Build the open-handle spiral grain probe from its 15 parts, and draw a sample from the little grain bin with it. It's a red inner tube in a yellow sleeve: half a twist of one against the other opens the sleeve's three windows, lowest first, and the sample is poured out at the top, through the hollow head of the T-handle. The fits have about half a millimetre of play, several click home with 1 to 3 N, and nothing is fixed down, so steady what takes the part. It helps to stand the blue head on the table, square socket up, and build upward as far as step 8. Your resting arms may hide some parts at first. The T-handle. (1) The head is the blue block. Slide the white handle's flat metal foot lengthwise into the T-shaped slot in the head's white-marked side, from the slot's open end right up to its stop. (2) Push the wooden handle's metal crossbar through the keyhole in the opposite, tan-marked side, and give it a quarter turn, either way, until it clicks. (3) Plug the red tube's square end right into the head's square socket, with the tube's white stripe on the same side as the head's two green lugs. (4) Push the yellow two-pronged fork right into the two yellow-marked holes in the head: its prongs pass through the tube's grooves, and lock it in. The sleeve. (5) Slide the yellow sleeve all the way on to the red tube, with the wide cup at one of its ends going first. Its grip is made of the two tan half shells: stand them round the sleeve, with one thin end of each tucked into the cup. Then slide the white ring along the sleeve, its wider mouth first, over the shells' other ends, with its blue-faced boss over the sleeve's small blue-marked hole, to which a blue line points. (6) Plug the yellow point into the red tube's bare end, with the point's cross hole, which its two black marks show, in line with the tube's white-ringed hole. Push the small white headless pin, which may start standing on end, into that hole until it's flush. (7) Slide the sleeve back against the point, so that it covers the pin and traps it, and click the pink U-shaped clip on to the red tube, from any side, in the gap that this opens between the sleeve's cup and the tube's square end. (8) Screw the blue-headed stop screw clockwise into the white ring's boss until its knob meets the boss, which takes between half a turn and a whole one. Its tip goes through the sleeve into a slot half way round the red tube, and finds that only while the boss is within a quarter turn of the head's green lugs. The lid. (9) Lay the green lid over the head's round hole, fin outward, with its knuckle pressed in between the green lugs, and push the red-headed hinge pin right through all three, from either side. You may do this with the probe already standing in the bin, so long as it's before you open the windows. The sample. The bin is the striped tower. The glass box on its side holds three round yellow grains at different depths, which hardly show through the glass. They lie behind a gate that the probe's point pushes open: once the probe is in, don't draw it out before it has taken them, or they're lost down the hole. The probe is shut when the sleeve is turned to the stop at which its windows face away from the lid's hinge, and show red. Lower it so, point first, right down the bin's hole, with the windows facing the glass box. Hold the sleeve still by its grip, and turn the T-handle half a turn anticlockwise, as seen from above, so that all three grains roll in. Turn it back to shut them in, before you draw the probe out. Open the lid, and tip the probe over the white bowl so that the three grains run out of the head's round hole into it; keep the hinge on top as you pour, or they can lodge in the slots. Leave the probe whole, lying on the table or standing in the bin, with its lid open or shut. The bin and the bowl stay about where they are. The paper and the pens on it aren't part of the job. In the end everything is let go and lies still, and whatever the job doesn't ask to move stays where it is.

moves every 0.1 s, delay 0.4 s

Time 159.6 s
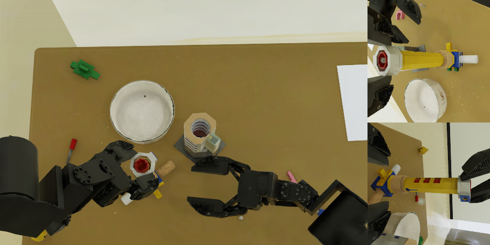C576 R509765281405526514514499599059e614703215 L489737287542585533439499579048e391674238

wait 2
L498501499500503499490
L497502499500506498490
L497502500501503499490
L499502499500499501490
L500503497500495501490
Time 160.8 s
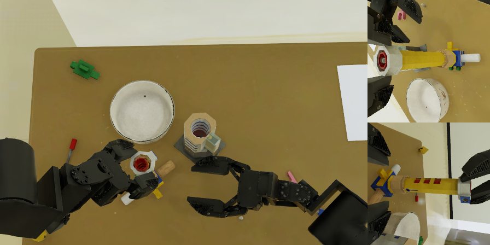C576 R509765281405526514514499599059e614703215 L489737288543584534439499579048e391674237

L497502497499506500490
L496502499500508501490
L496502501500505501490
L496502501
L497502502499498500490
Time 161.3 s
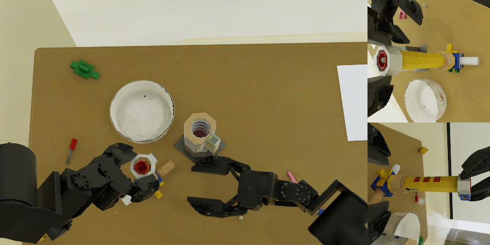C576 R509765281405526514514499599059e614703215 L489737286543584534438500578048e390675236

L498502502500495501490
L500502500500496501490
L502503496
L501502498
L500502498
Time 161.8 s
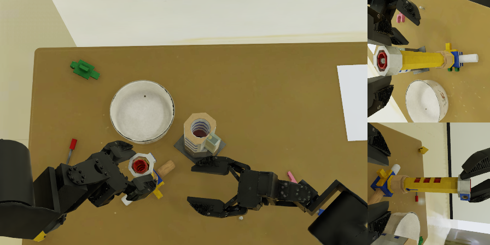C576 R509765281405526514514499599059e614703215 L488737287544584533441500581048e390674236

L500502498
L499502499
L499502499
L499502499
L499502499
